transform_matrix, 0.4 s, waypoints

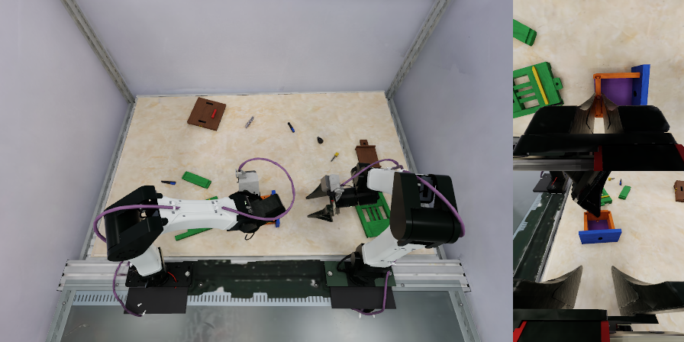R 200 -170 64, 0 96 -29, 100 0 0, 59. L 201 26 45, 67 6 -74, 10 -100 1, 10. Camera -108 -19 862, 48 3 -88, 0 -100 -3
right matrix: 0.003 1.000 -0.001 0.200 0.293 0.001 0.956 -0.170 0.956 -0.003 -0.293 0.064; gripper: 0.059
left matrix: 0.733 0.097 0.673 0.201 0.075 -0.995 0.061 0.026 0.676 0.006 -0.737 0.045; gripper: 0.010

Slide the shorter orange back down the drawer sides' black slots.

right matrix: 0.002 1.000 -0.001 0.200 0.293 0.000 0.956 -0.170 0.956 -0.003 -0.293 0.064; gripper: 0.060
left matrix: 0.733 0.097 0.674 0.200 0.080 -0.995 0.055 0.028 0.676 0.014 -0.737 0.037; gripper: 0.000
